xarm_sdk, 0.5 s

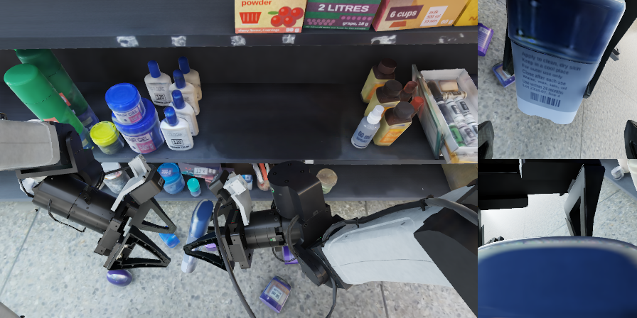R 203 70 76, -2 95 -31, 81 -17 -56, 58. L 194 123 80, -27 -84 -47, -76 -11 64, 89. Camera 54 4 554, 53 0 -85, 0 -100 0
right.set_servo_cartesian([202.8, 69.6, 75.8, -118.8, -50.1, 24.0])
right.set_gripper_position(506)
left.set_servo_cartesian([193.9, 122.7, 80.4, 126.2, -37.6, -42.0])
left.set_gripper_position(772)

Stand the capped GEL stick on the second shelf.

right.set_servo_cartesian([266.1, 56.3, 89.4, -133.0, -50.6, 19.3])
right.set_gripper_position(147)
left.set_servo_cartesian([185.1, 166.9, 22.6, 139.1, -27.5, -40.0])
left.set_gripper_position(775)
